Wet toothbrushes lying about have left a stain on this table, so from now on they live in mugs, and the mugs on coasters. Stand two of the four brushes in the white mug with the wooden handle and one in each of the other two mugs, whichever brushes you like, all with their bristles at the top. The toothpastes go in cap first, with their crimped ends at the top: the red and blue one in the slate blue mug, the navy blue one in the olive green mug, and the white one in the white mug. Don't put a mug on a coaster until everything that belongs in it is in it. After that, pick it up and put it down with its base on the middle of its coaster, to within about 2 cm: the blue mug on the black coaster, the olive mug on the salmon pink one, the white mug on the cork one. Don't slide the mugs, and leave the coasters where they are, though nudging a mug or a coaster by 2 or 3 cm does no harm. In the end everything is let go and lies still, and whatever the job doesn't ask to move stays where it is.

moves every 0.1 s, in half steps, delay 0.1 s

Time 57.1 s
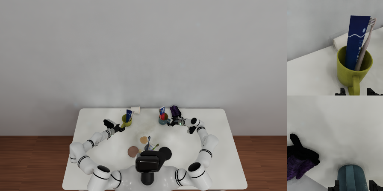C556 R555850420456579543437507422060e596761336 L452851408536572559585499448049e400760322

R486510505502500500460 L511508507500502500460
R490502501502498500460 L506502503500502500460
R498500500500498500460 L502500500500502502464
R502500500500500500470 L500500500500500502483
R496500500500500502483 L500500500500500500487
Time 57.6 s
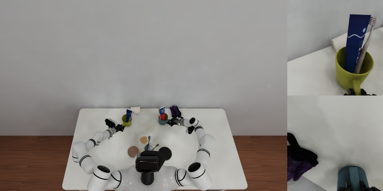C556 R554852421456579543438508422017e592763337 L454853410537572558585499447014e402762324

R498500500500500502483 L500500500500500500487
R500500500500500500483 L500500500500500500487
R498490500498500500490 L500490500
R500482500 L500482500
R500468502496500504490 L498468504
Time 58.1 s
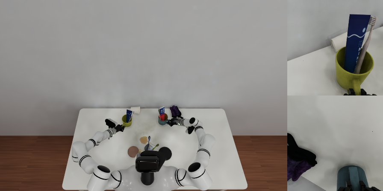C556 R553852420456579542437506422017e592762337 L454852409537573558585499447014e402760324

R500460504497500506490 L497458506
R499452506495500507490 L495452509
R499448506495500507490 L495450509
R499464508 L495468509
R501484508 L497486506
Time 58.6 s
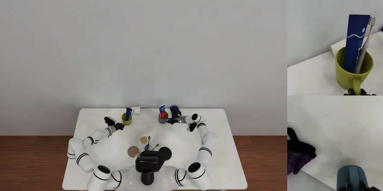C556 R553843420452579538437500422017e595757339 L454843409537573558585499447014e398752326

R496494502 L496496504
R496494504
R496496504
R498496504
R496496502
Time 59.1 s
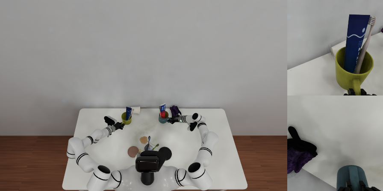C556 R553842420452579538437500422017e595757339 L454842410537573558585499447014e398751326

R498496502
hold
hold
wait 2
R500500482500498500490
R502498462500496500490
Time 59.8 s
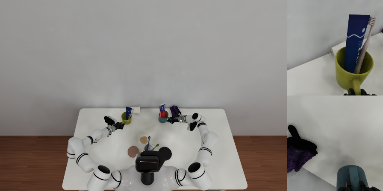C556 R553841420452579538438500422017e596756338 L453842410537572558585499447014e398751326

R510502439500492498490
R513502428500492498490
R511502449
R513502448500496498490 L502500482500508500490
R510498439502494500490 L505498465502516500490
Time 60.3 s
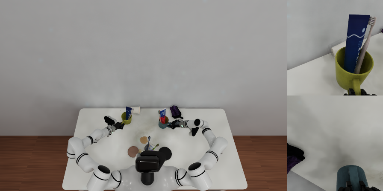C556 R553840407449579536442499419017e607755329 L454842410537572558584499446014e398751325

R510504441 L501504466500514502490
R512504443498496498490 L501504454498518502490
R508502435500494498490 L508498437500526500490
R506504443 L504502443500520500490
R508504443500496498490 L500506442498518500490
